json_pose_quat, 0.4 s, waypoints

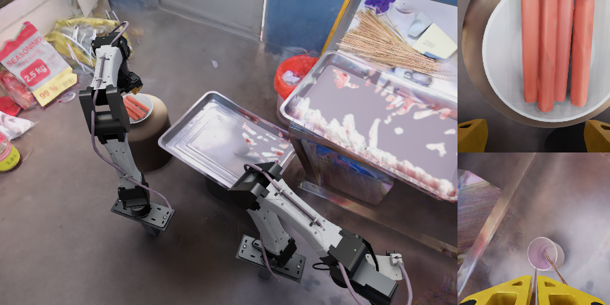R 38 -461 379, 56 -45 -70, -83 -38 -41, 2. L 312 421 401, 5 16 -99, 95 -31 0, 60. Camera -292 -201 1208, 52 20 -83, 35 -94 0
{"right": {"position": [0.038, -0.461, 0.379], "rotation": [0.011, 0.736, -0.556, 0.386], "gripper": 0.002}, "left": {"position": [0.312, 0.421, 0.401], "rotation": [0.050, -0.805, -0.587, -0.069], "gripper": 0.060}}

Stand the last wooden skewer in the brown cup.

{"right": {"position": [0.031, -0.469, 0.369], "rotation": [0.021, 0.734, -0.547, 0.401], "gripper": 0.000}, "left": {"rotation": [0.050, -0.806, -0.586, -0.069]}}
